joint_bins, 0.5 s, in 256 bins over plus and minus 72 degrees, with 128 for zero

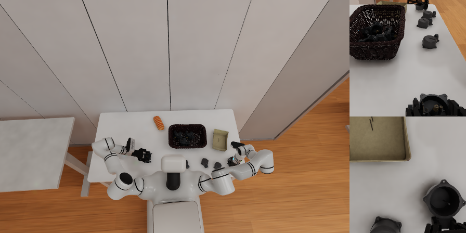R joints 19 55 -153 -80 88 40 28, 202 -457 26, 0 -2 -100, -29 -96 2, 20. L joints -63 -79 50 -51 125 70 -20, 290 179 86, -1 -74 -67, -100 2 -1, 54. Camera -190 -2 1444, 51 -3 -86, -5 -100 0

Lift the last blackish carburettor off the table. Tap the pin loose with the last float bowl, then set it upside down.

128 128 128 128 128 128 128 0 129 127 128 130 128 128 127 52
